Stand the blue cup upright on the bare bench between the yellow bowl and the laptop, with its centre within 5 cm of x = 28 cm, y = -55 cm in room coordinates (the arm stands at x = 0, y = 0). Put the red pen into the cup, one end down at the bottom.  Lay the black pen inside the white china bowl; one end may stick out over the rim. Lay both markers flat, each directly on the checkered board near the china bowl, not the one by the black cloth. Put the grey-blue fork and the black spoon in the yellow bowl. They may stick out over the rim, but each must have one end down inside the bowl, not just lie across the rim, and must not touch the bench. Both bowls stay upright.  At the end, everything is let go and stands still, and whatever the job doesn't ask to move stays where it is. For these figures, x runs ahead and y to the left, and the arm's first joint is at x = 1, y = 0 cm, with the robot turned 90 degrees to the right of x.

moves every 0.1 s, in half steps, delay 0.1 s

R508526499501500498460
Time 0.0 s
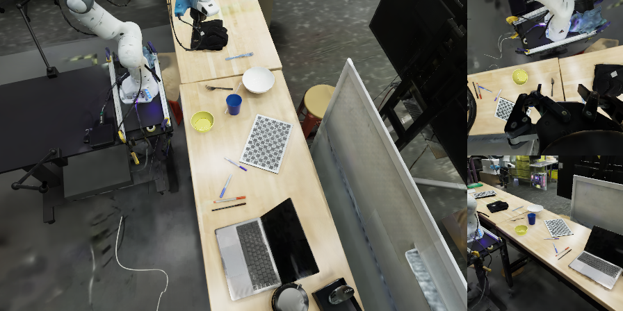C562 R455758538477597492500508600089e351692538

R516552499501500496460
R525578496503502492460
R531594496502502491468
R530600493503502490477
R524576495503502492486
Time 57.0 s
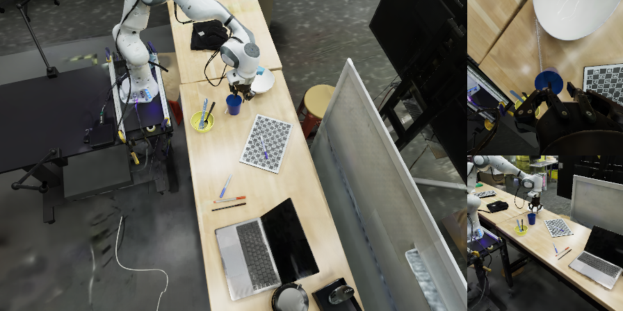C562 R507816496487599507588514454045e423704553

R523482482494504491500
R524480481494504491500
R524482481494504491500
R519482484496504492500
R514486491496502495500
R511492496
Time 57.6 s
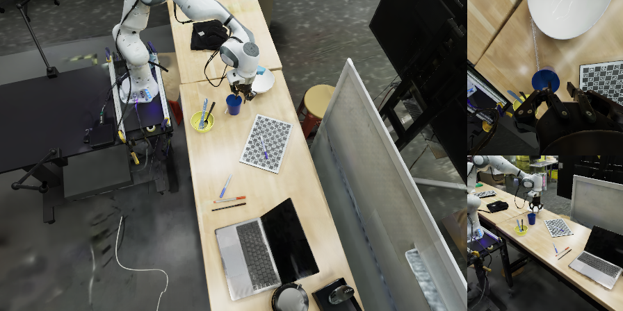C562 R509815494491599505587511453045e422704553

R506496499
hold
hold
hold
R500502497
R500502497
R500502497
R500502497
R500502497
R500502497
R500502497
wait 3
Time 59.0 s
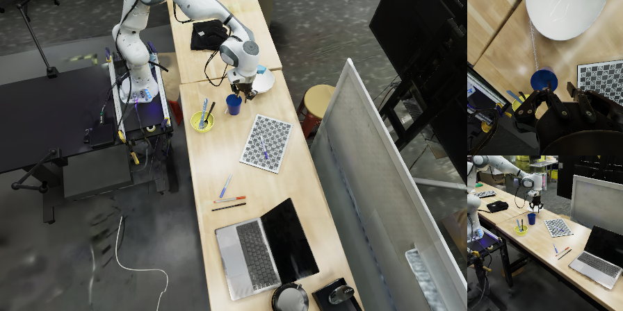C562 R510814494492600505587509452045e422703553

hold
hold
hold
R494514498500500500491
R491528496500500500491
R491528496500500500493
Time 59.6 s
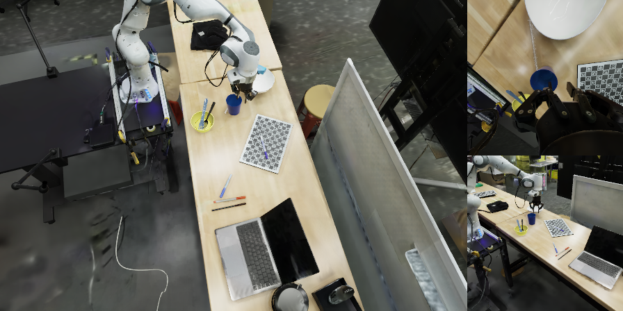C562 R510814493491600504587510452039e422704553

R492536497
R494538501
R498538503
R501534506505500496500
R502532507506500495500
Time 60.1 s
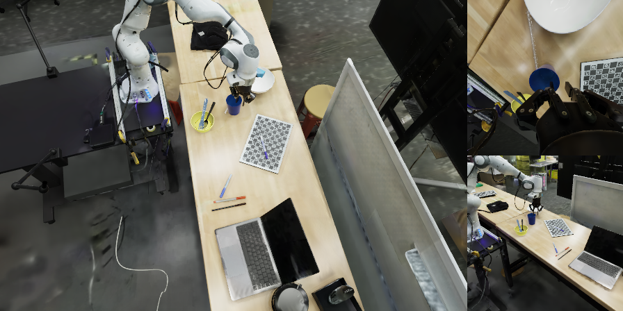C562 R508819492490599502587510452035e424705554

R504530505506500495500
R504530505506498495500
R504530505506498495500
R504528505506498495500
R501522506506498495464
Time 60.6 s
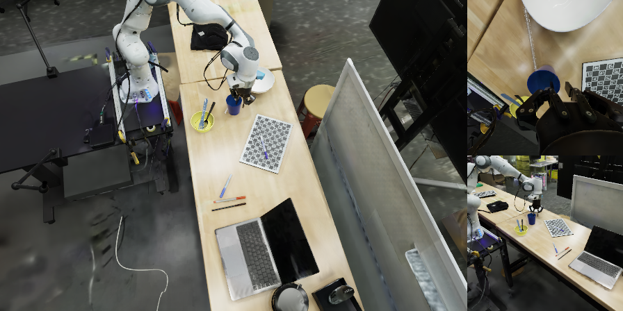C562 R508822492489599502586510451035e426706555

R501518506506498495464
R502514507506496495466
R502512507508496496476
R502512507508496496485
R502510507506498495495
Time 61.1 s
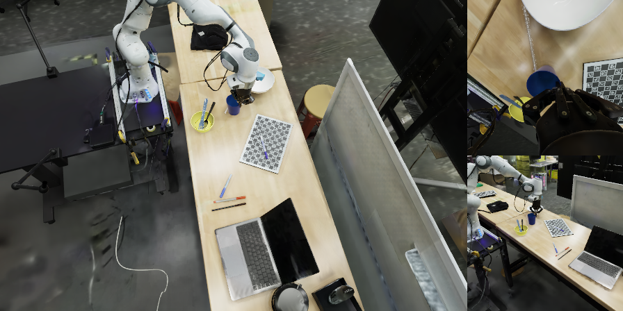C562 R508824492489599502587510451004e426707555

R502510507506498495500
R502510507505498496500
R501510508
R501510508
R501510508
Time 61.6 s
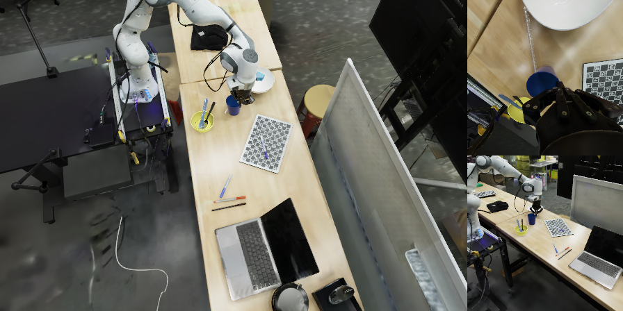C562 R508824492490599503587510452003e426707554

R501510508
R501510508
R501510508
R501510508
R501510508
R501510508
R501510508
R501510508
R501510508
R501510508
R501482506
R500456503
R492448477
R480442450
R469442429
R468456446
R466468442506498502496
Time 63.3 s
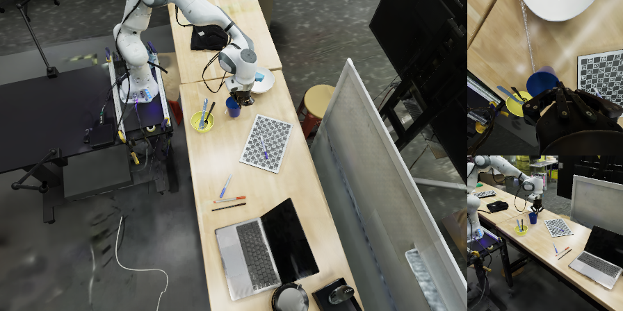C562 R508818484493600502587507451003e425705551

R466478439505498504496
R463484429505498504496
R469486444504498505496
R471490438504498505496
R474494435504496505496
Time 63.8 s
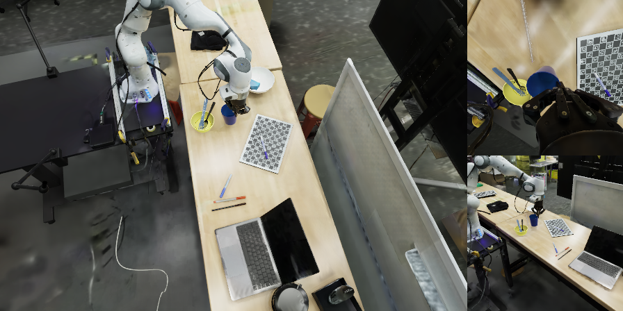C562 R502816471494600504587507451003e425705545

R472498424504496505496
R477500440504498505496
R480500437504498505496
R481500436
R479502424
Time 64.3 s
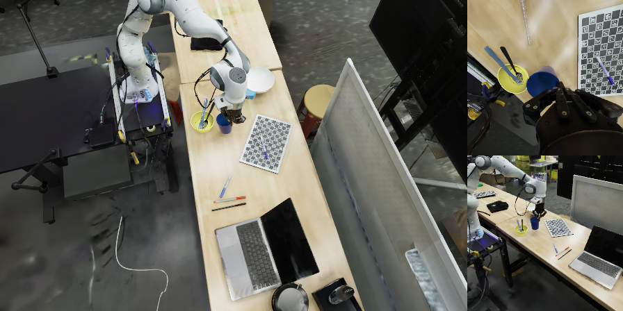C562 R497816457493600503587508451003e427707540

R485500441
R483502437
R482502434
R482504424
R486502439
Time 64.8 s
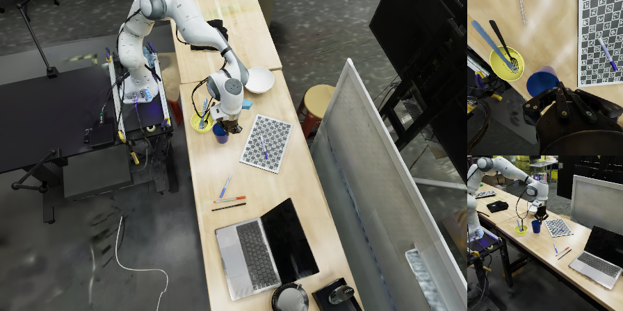C562 R492817444493600503587508451003e430710534

R486506442
R490510450
R492512454
R493512460
R496508472
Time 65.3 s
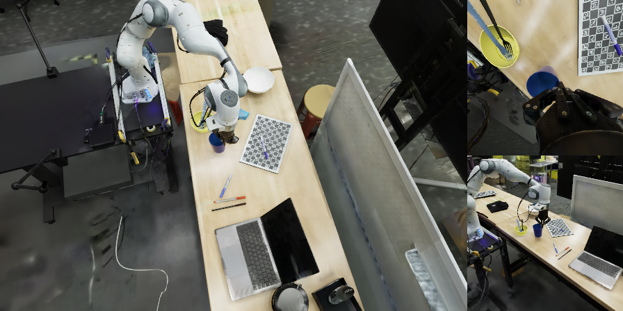C562 R488819432493600503587508451003e433714528

R502512484
R505514494
R506516499
R504518498
R502518497
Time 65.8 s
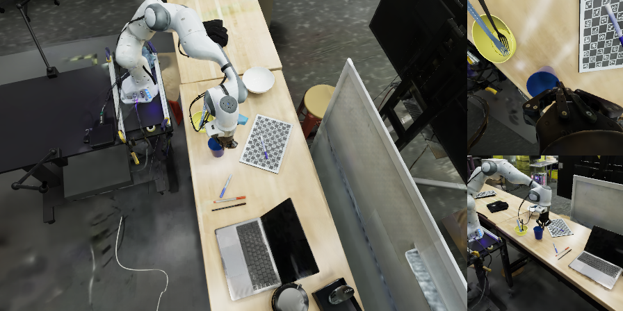C562 R487822428492600503587509451003e434717525

R504516495
R504516495
R506510495
R505506496
R505508496
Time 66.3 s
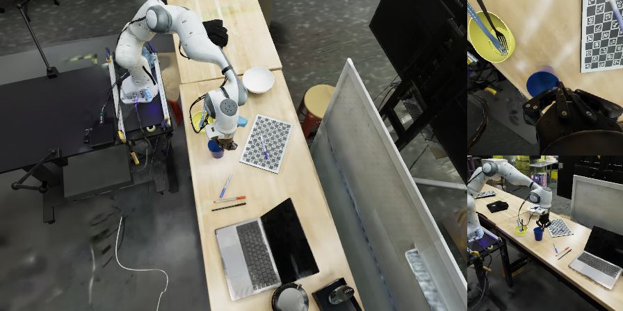C562 R487824428492600504587509451003e435718524

R504508498
R504506498
R504506498
R504506498
R503506500
R504506501
R503506502
R503506502
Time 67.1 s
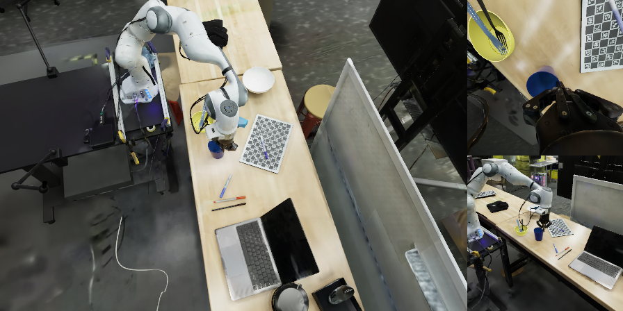C562 R487824427492600505587510452003e435719523

R502506501
R502506501
R502506501500500500526
R502506501500500500526
R502506501500500500525
R500500500500500500516
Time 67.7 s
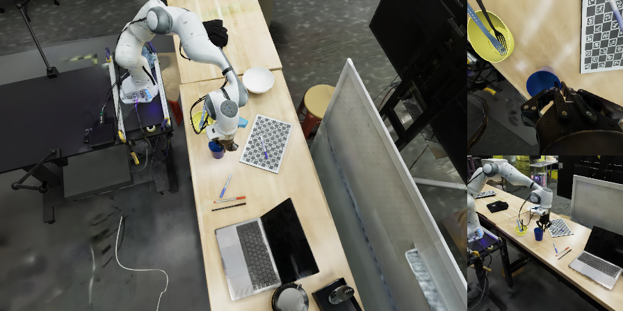C562 R487825427492600505587510452018e436719523

R501494498498500499508
R503490500
R500490500
R500492500
R499492502
